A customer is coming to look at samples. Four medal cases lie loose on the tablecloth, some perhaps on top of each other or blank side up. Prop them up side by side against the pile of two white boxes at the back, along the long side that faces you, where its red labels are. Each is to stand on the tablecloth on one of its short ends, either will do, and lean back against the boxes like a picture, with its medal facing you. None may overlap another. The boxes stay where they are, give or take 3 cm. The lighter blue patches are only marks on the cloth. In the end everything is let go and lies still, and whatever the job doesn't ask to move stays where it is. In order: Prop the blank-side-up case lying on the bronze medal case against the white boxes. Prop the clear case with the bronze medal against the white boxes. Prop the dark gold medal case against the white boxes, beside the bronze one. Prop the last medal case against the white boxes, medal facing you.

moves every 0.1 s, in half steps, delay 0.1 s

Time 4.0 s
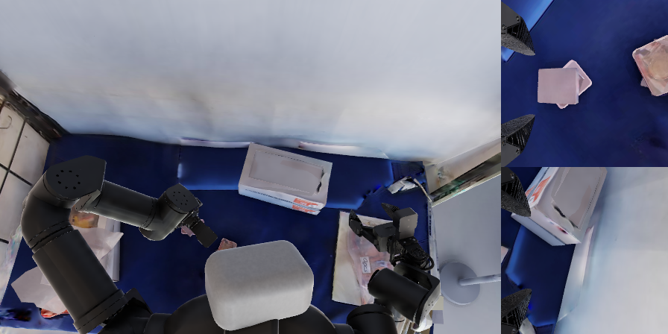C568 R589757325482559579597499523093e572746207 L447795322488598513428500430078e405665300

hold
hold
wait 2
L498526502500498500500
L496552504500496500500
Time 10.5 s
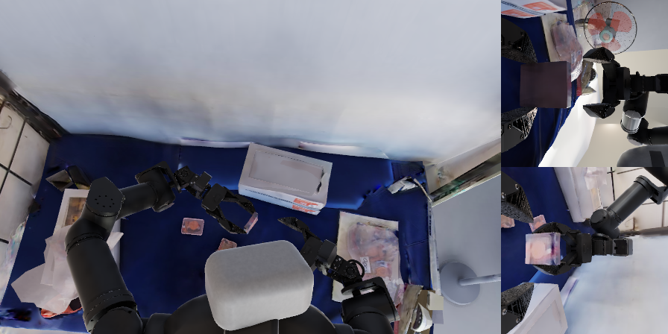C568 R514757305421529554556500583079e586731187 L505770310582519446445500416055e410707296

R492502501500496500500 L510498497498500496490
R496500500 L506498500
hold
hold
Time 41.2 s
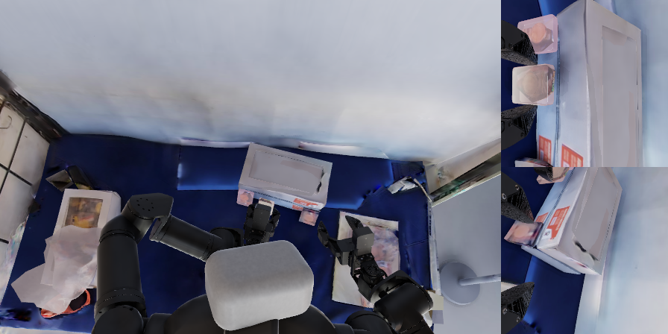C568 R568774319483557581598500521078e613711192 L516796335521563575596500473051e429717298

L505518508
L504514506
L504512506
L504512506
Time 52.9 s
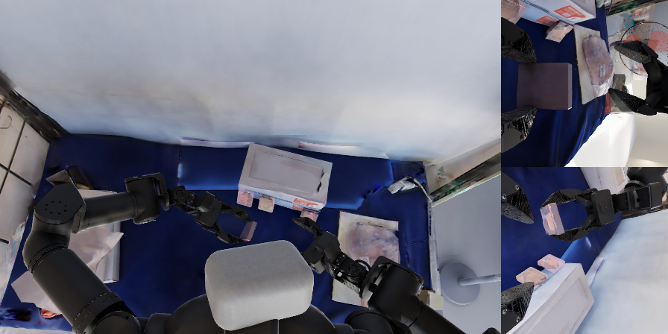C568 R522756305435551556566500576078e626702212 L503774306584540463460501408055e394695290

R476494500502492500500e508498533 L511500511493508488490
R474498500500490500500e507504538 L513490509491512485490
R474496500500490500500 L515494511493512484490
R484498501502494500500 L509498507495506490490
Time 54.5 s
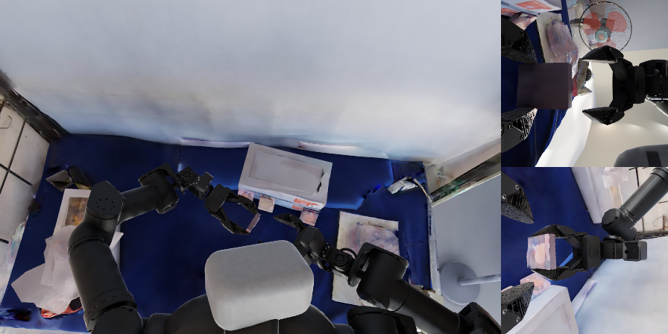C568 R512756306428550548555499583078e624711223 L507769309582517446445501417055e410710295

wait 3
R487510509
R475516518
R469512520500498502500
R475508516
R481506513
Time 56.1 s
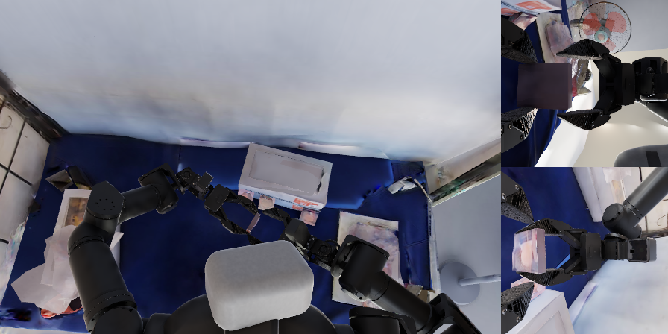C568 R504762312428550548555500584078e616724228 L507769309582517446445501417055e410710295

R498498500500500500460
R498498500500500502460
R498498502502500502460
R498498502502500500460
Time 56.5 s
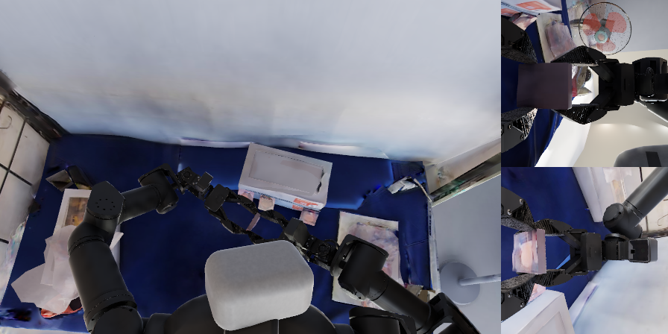C568 R503762312428550548555500584056e616724228 L506770310582517446445501416055e410710295

R498498500500500500460
hold
hold
hold
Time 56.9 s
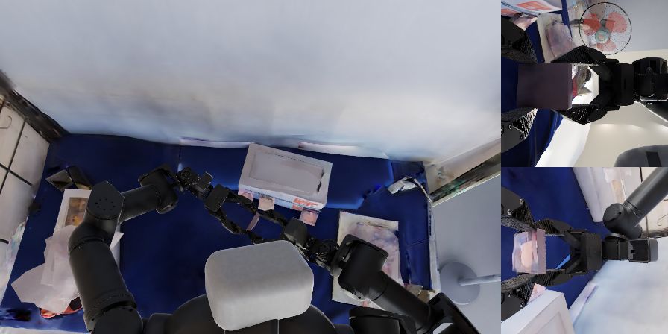C568 R503762312428550548555500584056e616724228 L506770309582517446445501416055e410710295

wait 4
L500500500500500500523
L500500500500500500523
L500500500500500500520
L498502504500498502509
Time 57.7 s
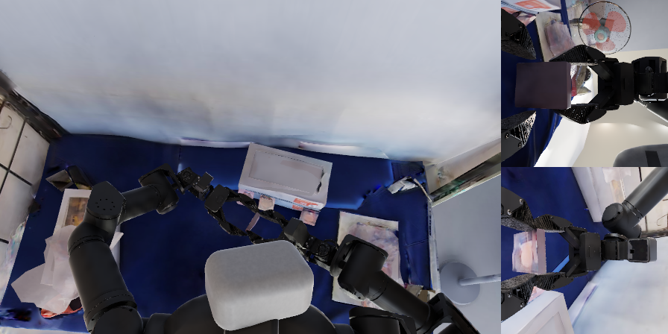C568 R503762312428550548555500584056e616724228 L507769309582517446445501417075e410710295

L498502504
L496502502
L494504502
L496504504
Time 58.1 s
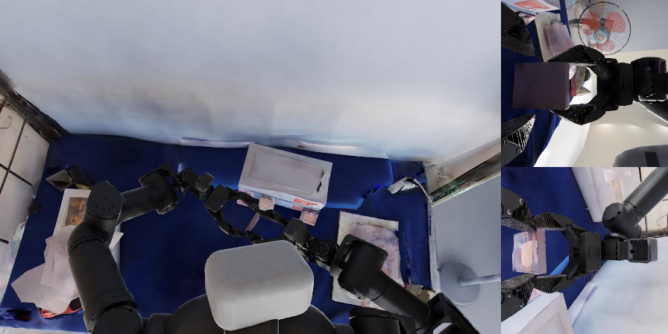C568 R503762312428550548555500584056e616724228 L507769309582517446445501416077e410710295

L475500518
L454496531
R514508505500512496490 L439490543505496508500
R529514510498524494490 L435486541509494513500
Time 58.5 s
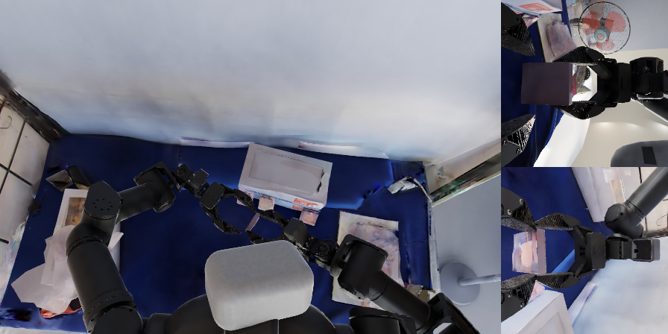C568 R505762313430551551558499581056e615725227 L500768313582518446445500416077e407708294

R522514502494522496490 L442486532509496513500
R522520504494524496490 L440494530511492517500
R527526510494530496490 L434498529514488525500
R518524503494522496490 L446496526511490519500
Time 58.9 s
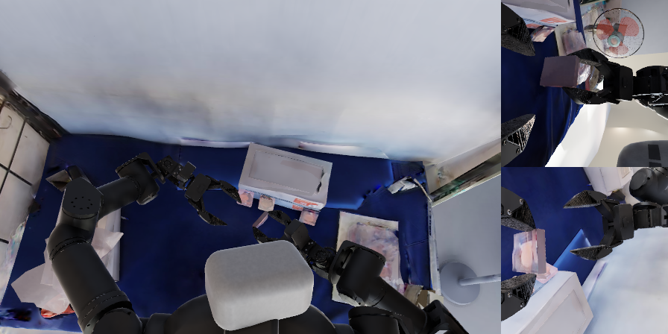C568 R511766315443555561573499568056e612728223 L488766319581533452449500414077e399699292

R518522503494522496490 L446496524509488517500
R525526508494530496490 L436504527510482523500
R518524505494524498490 L442500524509484519500
R518526505494522498490 L444498524507482516500
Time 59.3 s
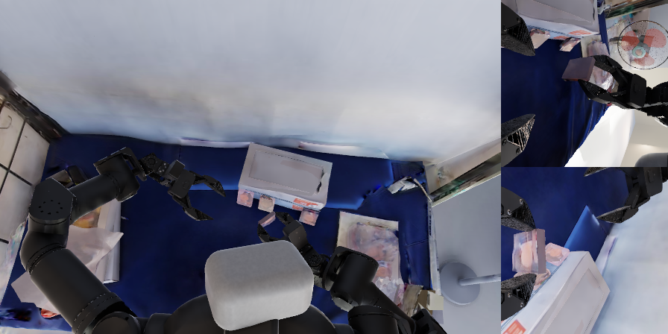C568 R515771316456559568584499555056e605733219 L478766323580547463458500409077e390690287

R529532510492530497490 L436504525507478520500
R521528507492524499490 L443504522507480516500
R519528507492524499490 L445500522505478512500
R529536512492532497490 L434506525503472516500
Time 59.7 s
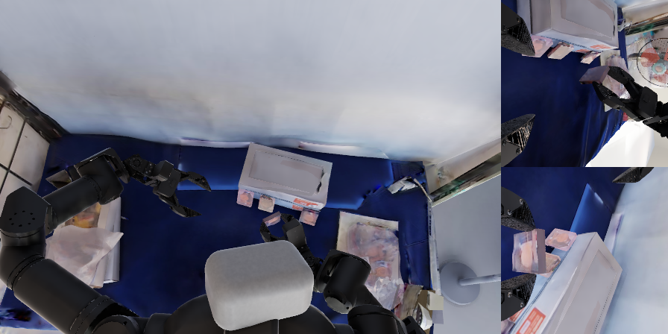C568 R521776319471562573593499538056e597738215 L468767327579557476471500404077e382685279

R517528507492522501490 L447504520503478512500
R519530507492522499490 L451500518503476510500
R531534516490534497490 L439506523501468512500
R529542516488538499490 L428508525501462510500
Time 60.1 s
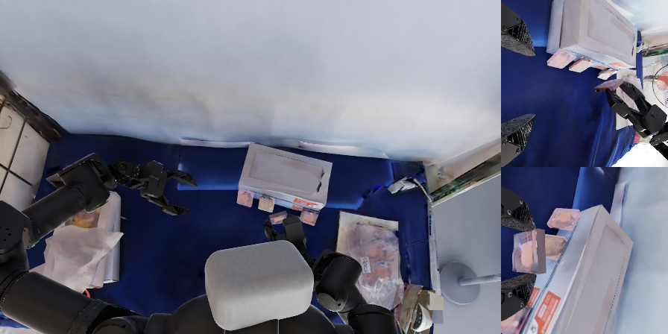C568 R527781321488567573598498517056e586743213 L456768332576564492490500400077e376682270

R527542518488538501490 L432506523501462510500
R528542520488538501490 L433508521501460508500
R526540524490538503490 L441504520500462504500
R515524517494522502490 L463504511498478502500
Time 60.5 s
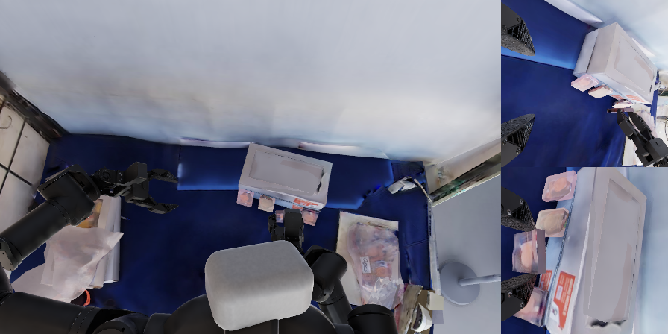C568 R533789326507572569599500490056e572748213 L444769336572568513517500402077e372681259

R511522517494520500490e484508527 L484502503500492502500
R516522523492526501490e483510539 L496500502
R506522524492520503490 L494500502
R501518520496510502490 L492500503
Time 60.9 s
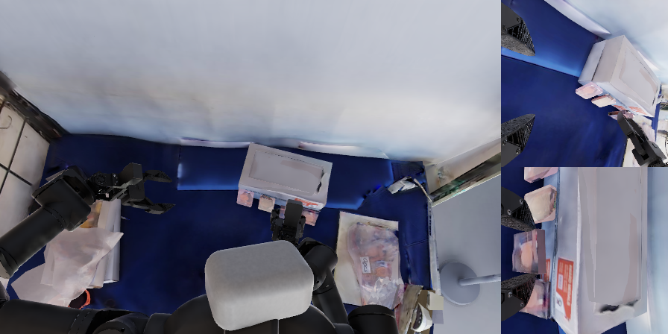C568 R535793330517575563597500475056e567750218 L443769336572568515520500402077e371681256

R503516516 L492502503
R503516512e536498523 L494502502
R503512510e544498527 L494502502
R503512508 L494502502
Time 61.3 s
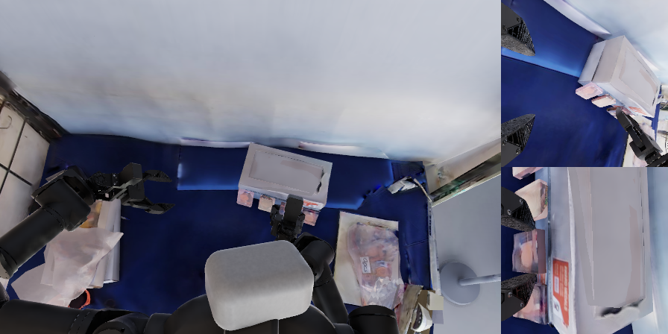C568 R536796332518576563596500472056e568750221 L443769336572568515520500402077e371681256

R498510506 L494502502
R498512506 L494502502
R498512506e525496518 L494502502
R500510506e530496520 L496500502
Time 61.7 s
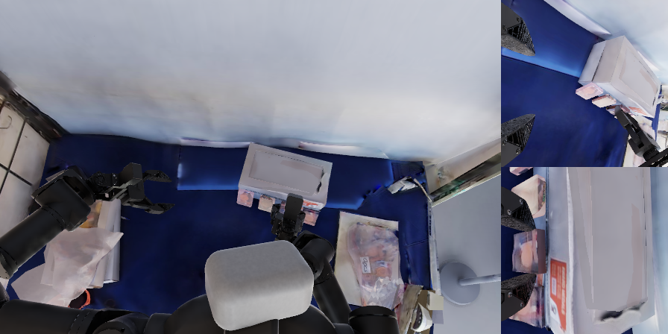C568 R536797334518576563596501472056e571750224 L442769336572568515520500402077e371681256

R500506502 L496500502
R498502500
R496502498
R498502498
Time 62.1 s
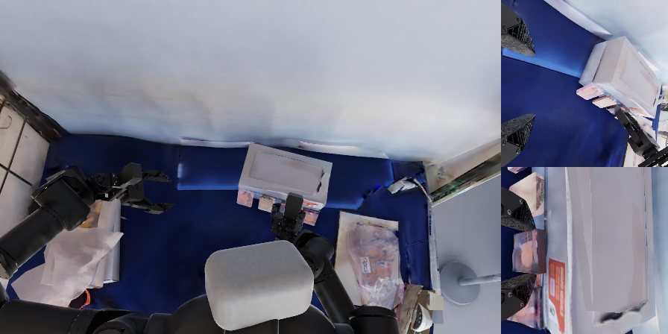C568 R536798334518576563596500473056e574750226 L442769337571568515521500402077e371681256

R498502498
hold
R498502498
R498502498
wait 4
R500502500500500500514
R500502500500500500512
R500500502500500500510
hold
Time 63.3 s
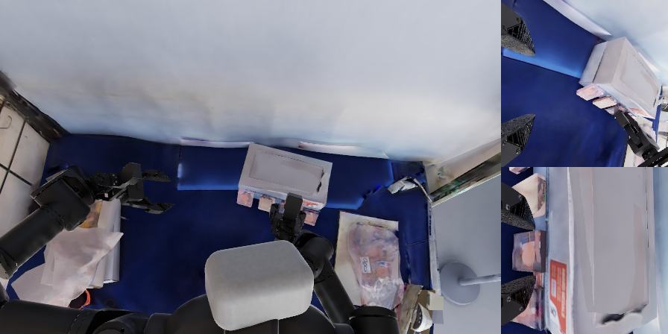C568 R536798334518576563596500473066e574750225 L442769337571568515521500402077e371681256

hold
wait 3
R495490484
R492478469
R504456450500488500500
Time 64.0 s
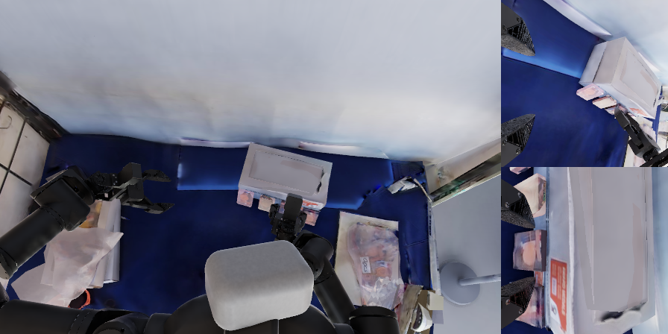C568 R536796331518576563596500473067e577748223 L442769337571568515521500402077e371681256

R524442440500478500500
R561436451502478498500
R575442458502478500500
R578434472502478498500
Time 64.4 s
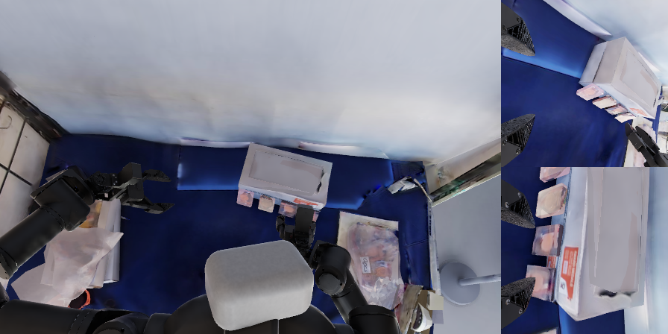C568 R544785321506576564599501490067e589743217 L442769337571568515521500402077e371681256

R571428479502478498500e583444480
R544450495504488498500e541470487
R522482500
hold
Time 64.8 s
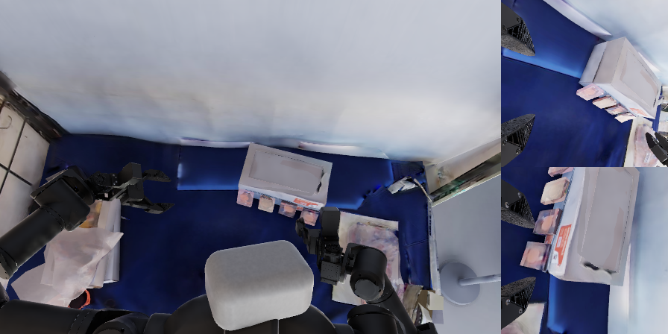C568 R553776318501576565600499499067e601735214 L442769337571568515521500402077e371681256

hold
hold
hold
hold
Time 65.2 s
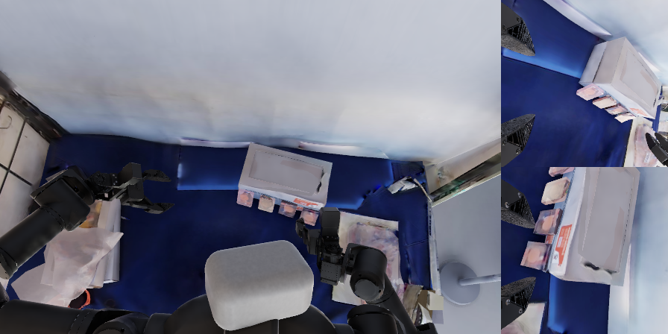C568 R553776318501576565600499499067e601735214 L442769337571568515521500402077e371681256

hold
hold
hold
hold
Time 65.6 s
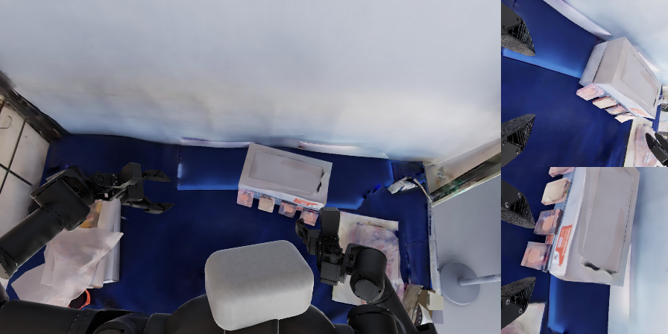C568 R553776318501576565600500499067e601735214 L442769337571568515521500402077e371681256

hold
hold
hold
hold
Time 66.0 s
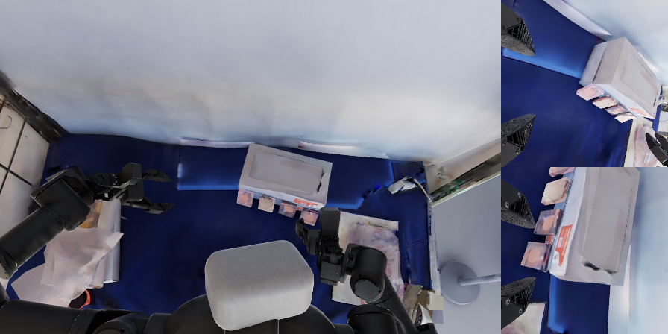C568 R553776318501576565600500499067e601735214 L442769337571568515521500402077e371681256

done
